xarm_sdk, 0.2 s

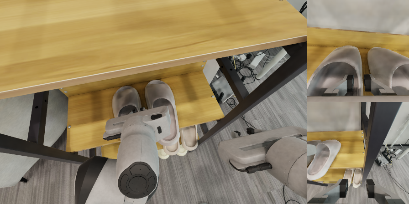R 341 -245 817, 64 0 -77, -1 -100 0, 31. L 503 24 735, 76 -7 -65, 0 -99 10, 18. Camera 290 12 1216, 44 -9 -89, -22 -98 -1
right.set_servo_cartesian([341.0, -245.2, 817.4, 180.0, -40.1, -0.4])
right.set_gripper_position(338)
left.set_servo_cartesian([503.4, 24.1, 735.2, 170.8, -49.1, 6.8])
left.set_gripper_position(199)

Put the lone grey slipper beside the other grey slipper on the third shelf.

right.set_servo_cartesian([340.9, -245.2, 817.4, 179.9, -40.0, -0.3])
right.set_gripper_position(345)
left.set_servo_cartesian([501.0, 25.1, 736.1, 170.8, -48.9, 6.8])
left.set_gripper_position(227)
